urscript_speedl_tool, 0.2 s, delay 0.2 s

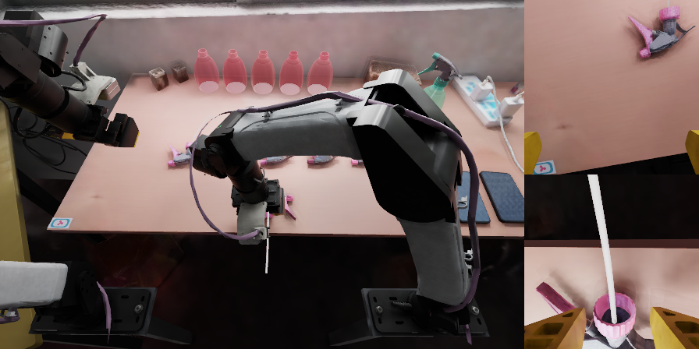R 8 524 279, 24 97 2, -97 24 8, 43. L -314 379 369, 7 93 35, 98 0 -18, 94. Camera 558, 0 81 59, 100 0 0

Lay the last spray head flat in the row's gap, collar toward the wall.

speedl(in_tool([-0.001, 0.002, -0.005, 0.00, 0.00, 0.00]), a=5) # right
rq_move(139) # right
speedl(in_tool([0.000, 0.000, 0.000, 0.00, 0.00, 0.00]), a=5) # left
rq_move(0) # left
